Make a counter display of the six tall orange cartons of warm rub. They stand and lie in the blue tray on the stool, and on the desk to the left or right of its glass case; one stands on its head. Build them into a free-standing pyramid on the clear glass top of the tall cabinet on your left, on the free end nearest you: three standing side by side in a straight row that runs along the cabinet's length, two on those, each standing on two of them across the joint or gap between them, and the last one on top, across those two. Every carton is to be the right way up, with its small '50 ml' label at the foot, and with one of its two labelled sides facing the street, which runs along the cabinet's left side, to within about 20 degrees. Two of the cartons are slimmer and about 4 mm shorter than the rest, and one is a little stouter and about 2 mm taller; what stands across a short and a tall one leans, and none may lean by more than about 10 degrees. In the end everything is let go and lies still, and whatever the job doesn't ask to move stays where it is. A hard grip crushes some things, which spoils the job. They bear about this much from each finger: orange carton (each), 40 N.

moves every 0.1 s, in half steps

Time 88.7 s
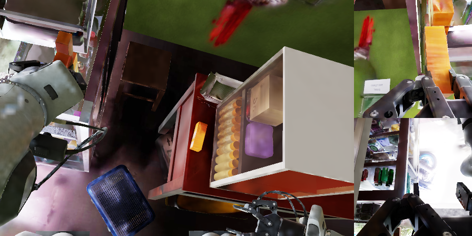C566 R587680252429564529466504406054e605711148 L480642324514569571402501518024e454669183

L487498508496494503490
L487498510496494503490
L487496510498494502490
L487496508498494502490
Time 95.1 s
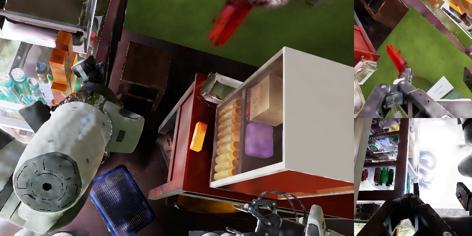C566 R587680252429564529466504406054e604711148 L505646321516569571444448564073e448669188

L545540501504528524500
L546544499502528524500
L544544499501528522500
L542546500501528522500
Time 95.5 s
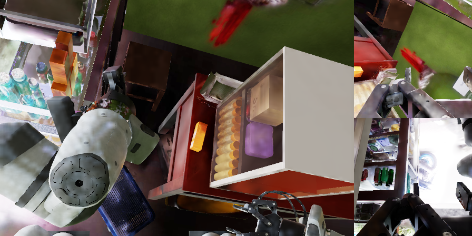C566 R587680252429564529466504406054e604711148 L515655321518571568469439573073e446670190

L543548501501528522500
L542550500501526520500
L542548500503526520500
L540550500503526520500
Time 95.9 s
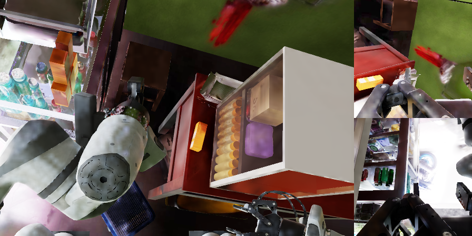C566 R587680252429564529466504406054e604711148 L525666320521573565494435576073e443669193

L540550500503526518500
L541548502503526518500
L541548502503526518500e504494514
L543550501503526520500e506492513
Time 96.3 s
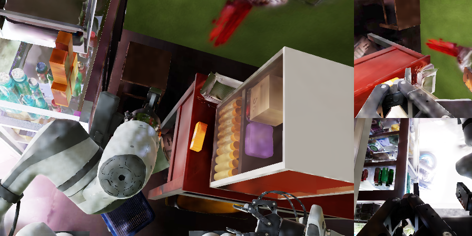C566 R587680252429564529466504406054e604711148 L533676320523575562518434573073e442669196

L542550500503526520500
L544550497503528518500
L543548501505528517500
L541548504505528517500
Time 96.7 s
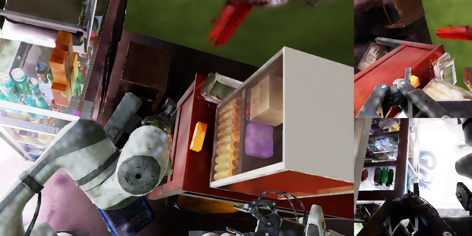C566 R587680252429564529466504406054e604711148 L541685319525577559539436566073e443668199

L543548501505528519500
L543548501505530519500
L543548503507530519500
L543548505507530517500
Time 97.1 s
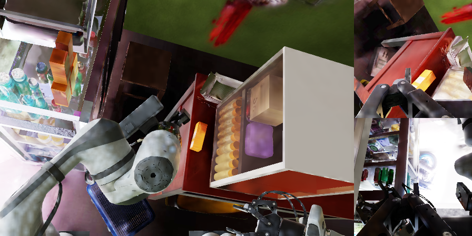C566 R587680252429564529466504406054e604711148 L552697318527578556564442550073e444666205

L545548503507530519500
L543546505505530519500
L543546505505530517500
L543546505505530517500
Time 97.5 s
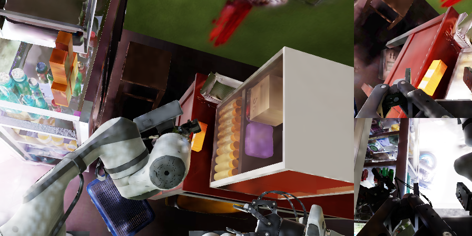C566 R587680252429564529466504406054e604711148 L560706318529580553579449534073e448663211

L543550503507530517500
L545548503507530519500
L543548503505530517500
L541548506505530517500
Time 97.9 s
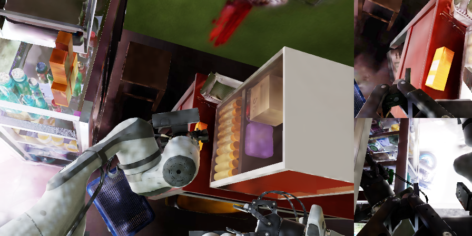C566 R587680252429564529466504406054e604711148 L570718318530582549592461509073e454661218

L541548504505530517500
L541548504504528516500
L525528504504516510500
L519522505503514508500
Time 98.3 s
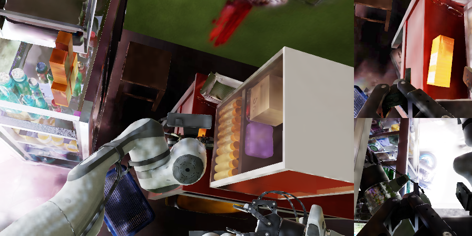C566 R587680252429564529466504406054e604711148 L577726318530583547595470492073e461659222

L516522502504516510500
L522530501502514510500
L521524503501510508500
L513514504501508506500
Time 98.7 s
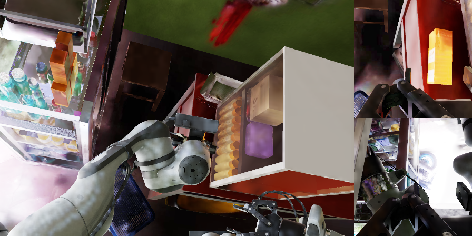C566 R587680252429564529466504406054e604711148 L581731317529584545595476482073e465658224

L509510503501508504500
L509512503501508504500
L509512503501506504500
L509514503501506504500
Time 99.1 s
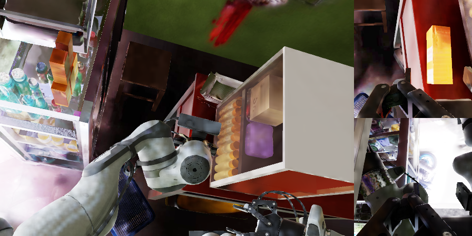C566 R587680252429564529466504406054e604711148 L583733317530585544595479477073e466658225

L510512502501506504500
L507506503
L503502504
L499498504
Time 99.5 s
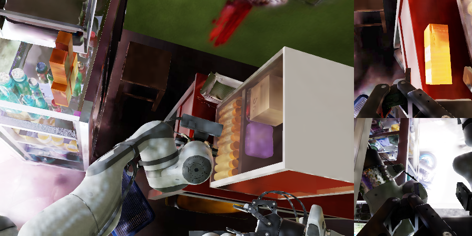C566 R587680252429564529466504406054e604711148 L584735317529585544595480474073e468658226

L499500504
hold
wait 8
L505518509
L511534521
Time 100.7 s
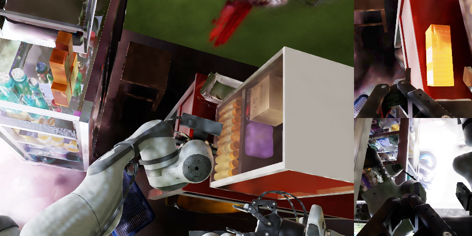C566 R587680252429564529466504406054e604711148 L584737318529585544595481475073e470658227

L519550529
L521550529
L518542524
L515534520
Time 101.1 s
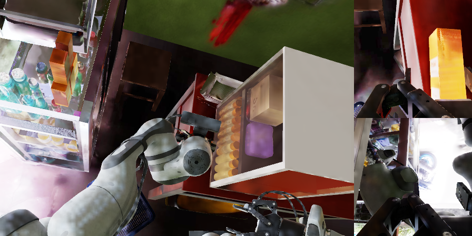C566 R587680252429564529466504406054e604711148 L588747324529585544595481475073e479658229

L510522513502502500500
L505514509
L499500504503508508492
L492492503506512513492
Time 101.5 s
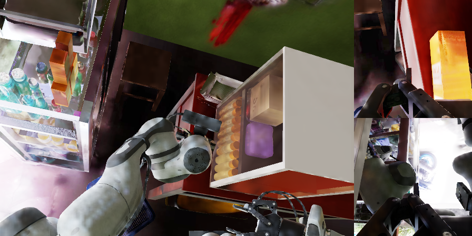C566 R587680252429564529466504406054e604711148 L588749326528585544594485470068e482658230

L490486504507512517484
L488488502507512517490
L490492500504508514482
L490496500502504510490
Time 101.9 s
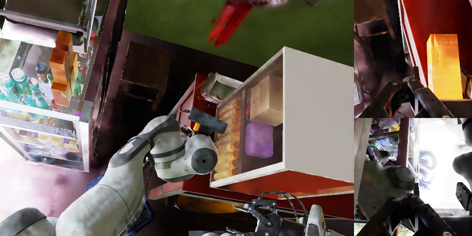C566 R587680252429564529466504406054e604711148 L587747326523586546593495463053e482658230

L494498499501502504460
L498496500500502500460
L498498498500500500460
L498500498500500500463
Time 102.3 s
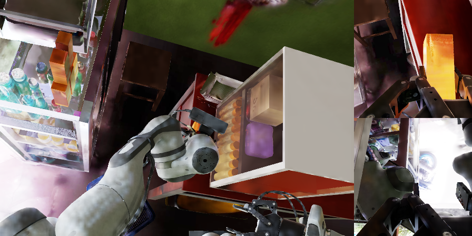C566 R587680252429564529466504406054e604711148 L586746326522586545593496462037e482658230

L498500498500500500463
L498500498500500500463
L498492498
L496484499
L492468499
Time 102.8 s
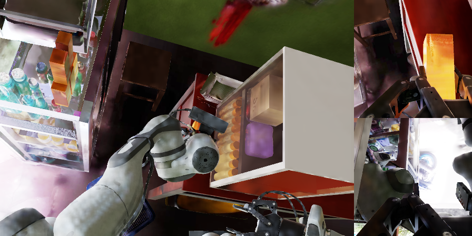C566 R587680252429564529466504406054e604711148 L586744327522586546593497462037e481658230

L488458500
L482452501
L478452503
L486472502
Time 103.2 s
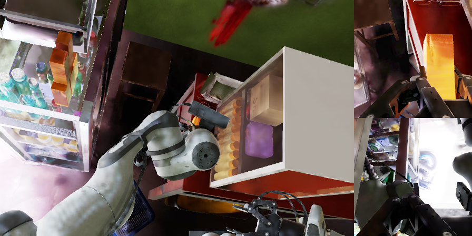C566 R587680252429564529466504406054e604711148 L582735327522586546593497462037e476658229

L496490501
L504504497
hold
hold
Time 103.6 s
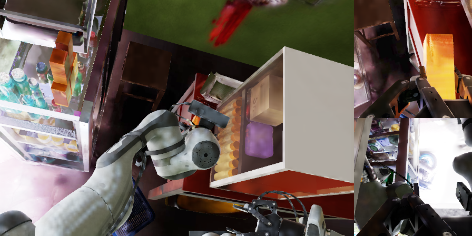C566 R587680252429564529466504406054e604711148 L582735327522586545593497462037e474658228

hold
L486474502508498499490
L470450505516496498490
L446418506525494494490
L434410506529494493490
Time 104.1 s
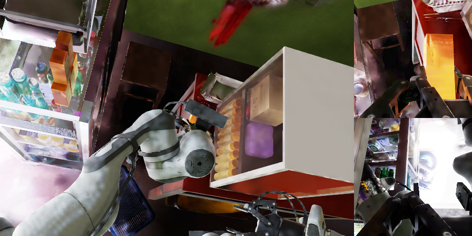C566 R587680252429564529466504406054e604711148 L576723329523579556593498464036e466659224

L430406507533494493490
L430412505533496493490
L429414501533498493490
L427412501535498491490
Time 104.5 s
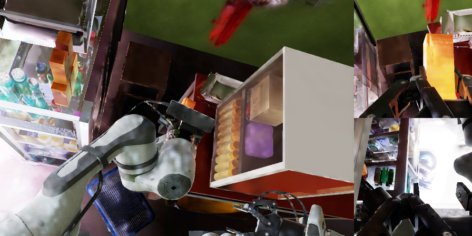C566 R587680252429564529466504406054e604711148 L561703330525562574594501467036e450662214

L425412499535498491490
L427414499535498491490
L427414499535500489490
L429412501535500489490
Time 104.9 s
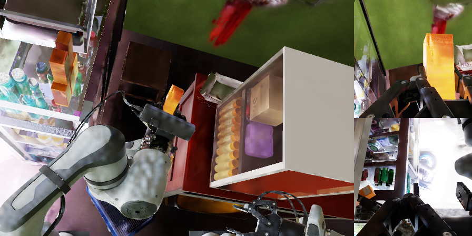C566 R587680252429564529466504406054e604711148 L546684330529540587595502468036e440669201

L429414501533500489490
L431412500530498487490e487528441
L433410498530500487490e494524446
L431410500531500489490
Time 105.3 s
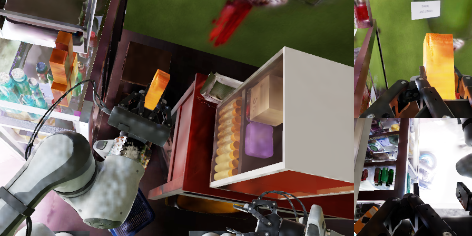C566 R587680252429564529466504406054e604711148 L532665330531517594595501469036e436675191

L431410500531500489490
L432410502529500489490
L431412500529500489490
L429412499529498489490
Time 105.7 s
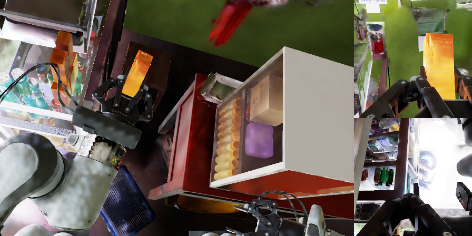C566 R587680252429564529466504406054e604711148 L517646330530495595595500470036e433679186

L429422499527498492490
L431428499525498494490
L439444501523498494490
L444454505521496495490
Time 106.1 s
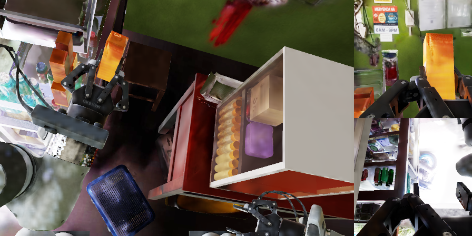C566 R587680252429564529466504406054e604711148 L503632330527477593596501472036e426684188

L450464506519496495490
L446462506517494493490
L442466507519494493490
L447472510519494493490
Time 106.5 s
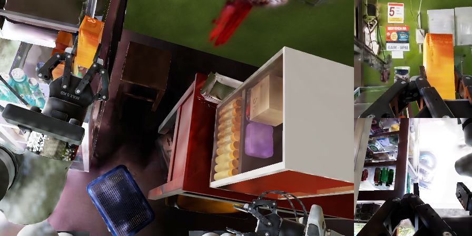C566 R587680252429564529466504406054e604711148 L493625331522466591597500477036e418690192

L469484507512498496490
L473488508510496496490e482516517
L471486507510494496490
L467488507511496494490
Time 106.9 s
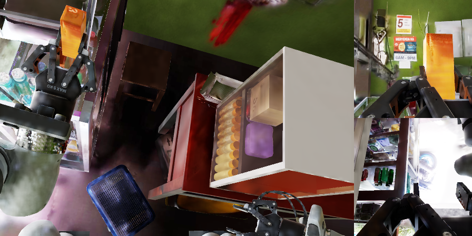C566 R587680252429564529466504406054e604711148 L485622333517457589598498480036e413694196

L477492508508498497490
L481492507508498497490
L485494506506498497490e479522523
L486496504506498497490e477526524
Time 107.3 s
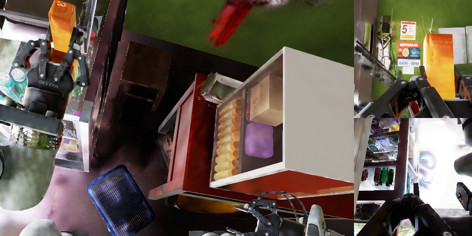C566 R587680252429564529466504406054e604711148 L481620335515453587598497482036e410697199

L487498506
L489496506506498497490
L486494502506498497490
L492496501
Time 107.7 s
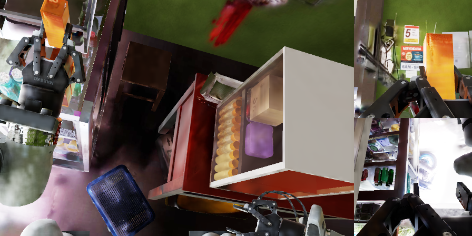C566 R587680252429564529466504406054e604711148 L478620336513450586598496483036e407701202

L498502500e487518518
Le488516516
hold
hold
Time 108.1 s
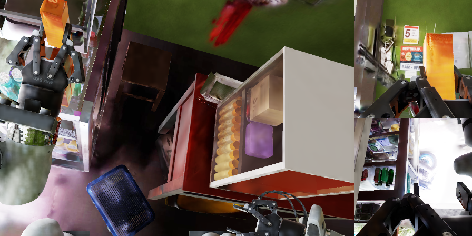C566 R587680252429564529466504406054e604711148 L478620336513450586598496483036e406703204

hold
hold
L500508500
L500518502
L500526502502498500490
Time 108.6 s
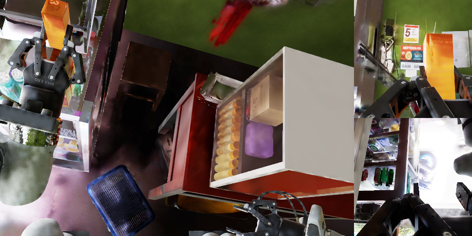C566 R587680252429564529466504406054e604711148 L478622336513450586599496483036e405704204

L498528502e479538519
L500524500e479538523
L502518502
L501512504
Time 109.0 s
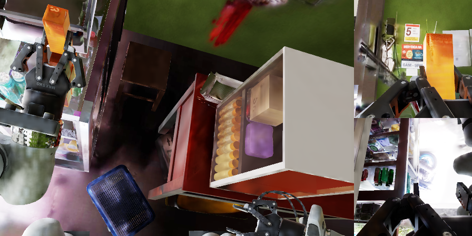C566 R587680252429564529466504406054e604711148 L478626336512449585599496484036e402709207

L502508500
L500508500
L500506500e492516511
L500504500500502500519e490518516
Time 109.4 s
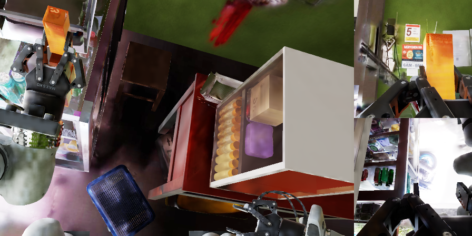C566 R587680252429564529466504406054e604711148 L478627336512449585599496484036e402710207

L502504502500502500519
L503506504500500500519
L502502502500500500512
hold
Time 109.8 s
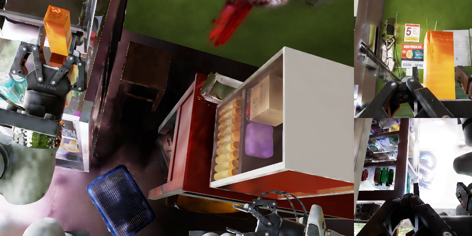C566 R587680252429564529466504406054e604711148 L478627336512449585599496484055e401712209

L500500500
L499504492
L498508486
L495518466
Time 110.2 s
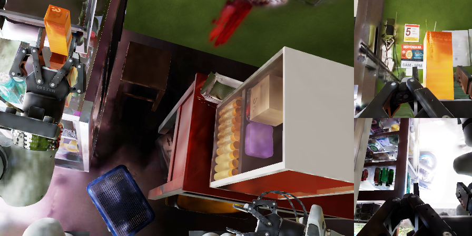C566 R587680252429564529466504406054e604711148 L478628334512449585598496483055e401713207

L493524455
L491524445
L489520445
L494514448500500500532
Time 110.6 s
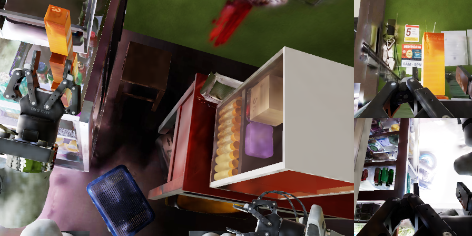C566 R587680252429564529466504406054e604711148 L476632324512449585599496483057e402718196

L495514452500500500532
L495514456500500500529e519510438
L494512462498500500519e523504438
L493510467498500500510
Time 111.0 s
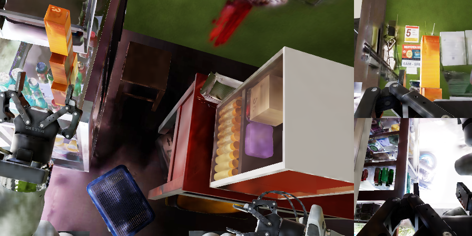C566 R587680252429564529466504406054e604711148 L475634315512449585599496484087e405722187

L496508474
L499508482
L500506486e514498476
L500506486e519492467
